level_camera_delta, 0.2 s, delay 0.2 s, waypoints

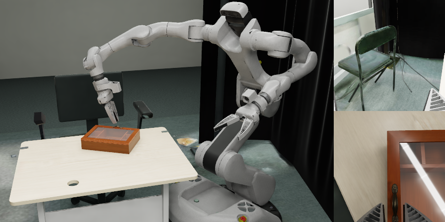R -282 742 1889, 31 95 -6, -23 1 -97, 23. L 253 615 1419, -70 37 -61, -65 3 76, 119. Base. Camera 847, 0 34 94, 100 0 0

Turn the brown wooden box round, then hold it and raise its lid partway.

R506516500500500500499 L500500500 B499500500
